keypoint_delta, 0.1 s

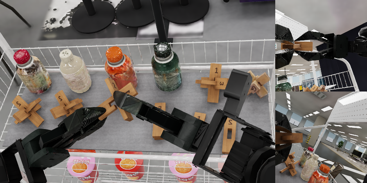R -137 545 396, -82 -2 58, 24 90 37, 24. L -182 565 381, 89 -35 29, 24 90 35, 8. Camera 733, -16 79 59, 98 19 0

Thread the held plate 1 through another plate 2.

R490504495505521508494478490 L500500500498493497502507503
